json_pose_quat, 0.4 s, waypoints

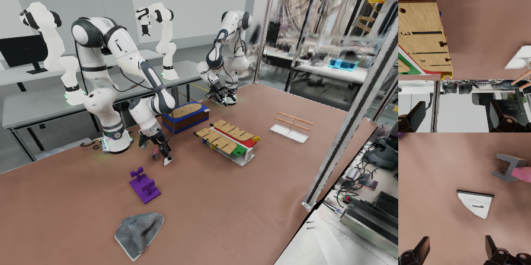R 345 -347 75, 25 32 -91, -88 46 -9, 77. L 334 152 236, 84 8 -53, -8 100 3, 85. Camera 1050 -716 775, -63 52 -58, 64 77 0
{"right": {"position": [0.345, -0.347, 0.075], "rotation": [0.195, -0.515, 0.832, 0.069], "gripper": 0.077}, "left": {"position": [0.334, 0.152, 0.236], "rotation": [0.483, -0.027, 0.875, 0.034], "gripper": 0.085}}

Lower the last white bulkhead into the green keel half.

{"right": {"position": [0.309, -0.368, 0.039], "rotation": [0.194, -0.444, 0.869, 0.097], "gripper": 0.078}, "left": {"position": [0.336, 0.145, 0.240], "rotation": [0.483, -0.029, 0.875, 0.023]}}
